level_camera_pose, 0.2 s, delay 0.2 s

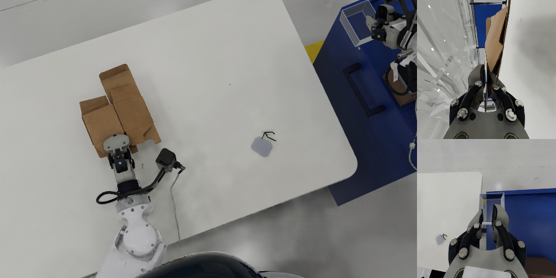R 365 893 527, -36 60 72, 92 8 39, 19. L -215 1016 287, -30 5 95, 1 100 -4, 2. Camera 1126, 0 96 27, 100 0 0
R591723382464560572592508539019 L446754322470505595501600496002

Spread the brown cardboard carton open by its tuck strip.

R576717365459568561589515544021 L450744312500504600500600496000
